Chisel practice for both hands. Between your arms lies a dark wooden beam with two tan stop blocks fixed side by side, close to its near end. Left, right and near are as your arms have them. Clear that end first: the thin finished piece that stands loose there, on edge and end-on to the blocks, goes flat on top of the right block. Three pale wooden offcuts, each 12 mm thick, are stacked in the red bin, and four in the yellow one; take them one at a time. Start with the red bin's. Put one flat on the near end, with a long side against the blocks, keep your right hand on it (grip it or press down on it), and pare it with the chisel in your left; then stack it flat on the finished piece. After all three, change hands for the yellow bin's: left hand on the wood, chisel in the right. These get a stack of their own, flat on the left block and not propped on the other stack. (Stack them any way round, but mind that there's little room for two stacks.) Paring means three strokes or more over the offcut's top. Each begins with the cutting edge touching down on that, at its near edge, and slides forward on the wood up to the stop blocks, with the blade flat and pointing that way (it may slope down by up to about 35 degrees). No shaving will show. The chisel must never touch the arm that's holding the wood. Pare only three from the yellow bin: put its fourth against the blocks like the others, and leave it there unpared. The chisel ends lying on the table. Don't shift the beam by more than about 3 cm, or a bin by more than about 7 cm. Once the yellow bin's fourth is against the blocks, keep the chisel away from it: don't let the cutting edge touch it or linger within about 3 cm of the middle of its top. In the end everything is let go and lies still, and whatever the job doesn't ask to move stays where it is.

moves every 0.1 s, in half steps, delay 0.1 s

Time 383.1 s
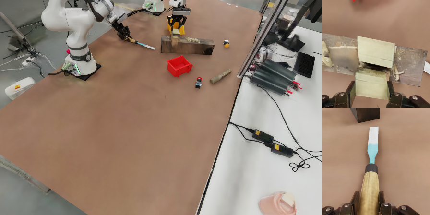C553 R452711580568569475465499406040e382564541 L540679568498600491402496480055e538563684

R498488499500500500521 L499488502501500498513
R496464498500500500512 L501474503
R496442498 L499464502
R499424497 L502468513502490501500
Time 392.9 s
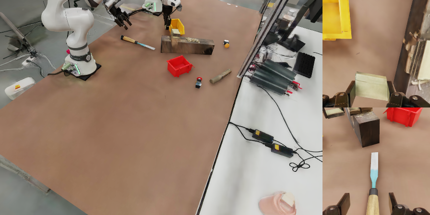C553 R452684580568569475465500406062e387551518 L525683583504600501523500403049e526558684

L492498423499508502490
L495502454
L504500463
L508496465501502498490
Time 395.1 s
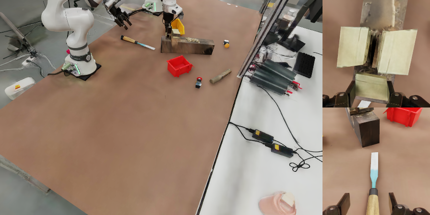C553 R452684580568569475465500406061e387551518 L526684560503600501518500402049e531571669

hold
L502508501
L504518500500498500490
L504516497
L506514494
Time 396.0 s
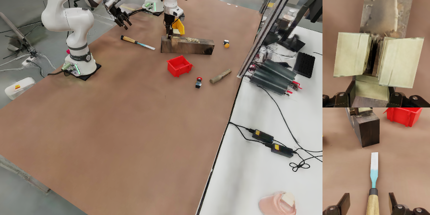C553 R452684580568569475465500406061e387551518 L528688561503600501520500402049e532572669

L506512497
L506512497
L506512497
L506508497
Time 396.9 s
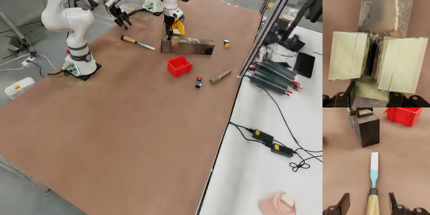C553 R452684580568569475465500406061e387551518 L528690560503600501520500402049e532573668

L508502498
L508502498
L508502498
L508502498
L508502498
L507502499
L507502499
L504500497501498498519
L501498498501498498519
L499494497501500498519
L494488499500500500513
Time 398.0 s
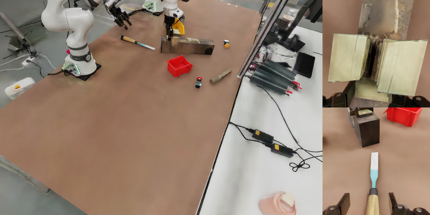C553 R452684580568569475465500406061e387551518 L528690560504600501521500402066e532572668

L489460499
L483436502
L471402503
L466390504
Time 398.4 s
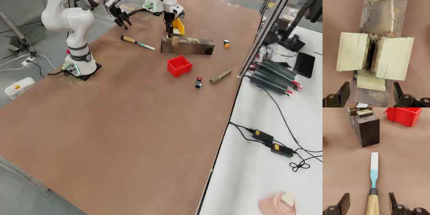C553 R452684580568569475465500406061e387551518 L526675560505600501521500402068e529568671

L469404503
L475422504
L482466504
L487490502
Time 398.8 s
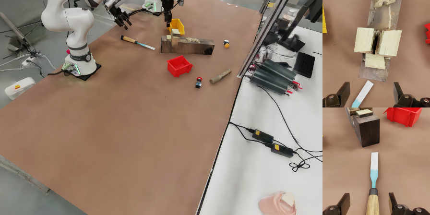C553 R452684580568569475465500406061e387551518 L523662560505600501521500402068e526564674

L490504501
L491502500
L491498500
L491498500
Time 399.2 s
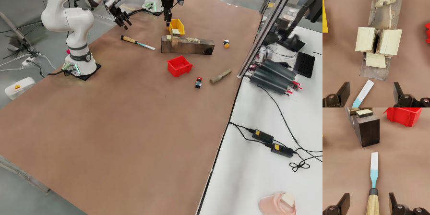C553 R452684580568569475465500406061e387551518 L522663560504600501521500402068e526564675

L493498501
hold
hold
hold
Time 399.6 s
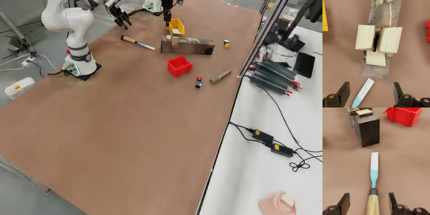C553 R452684580568569475465500406061e387551518 L522663560504600501521500402068e526564675

hold
hold
hold
hold
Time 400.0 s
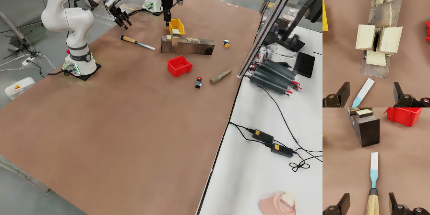C553 R452684580568569475465500406061e387551518 L522663560504600501521500402068e526564675

hold
hold
hold
hold
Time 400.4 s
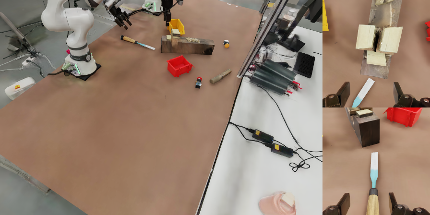C553 R452684580568569475465500406061e387551518 L522663560504600501521500402068e526564675

hold
hold
hold
hold
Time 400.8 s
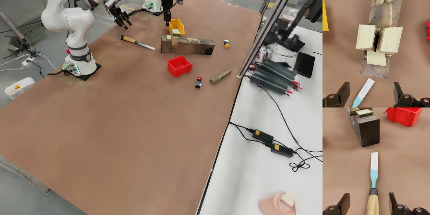C553 R452684580568569475465500406061e387551518 L522663560504600501521500402068e526564675

done
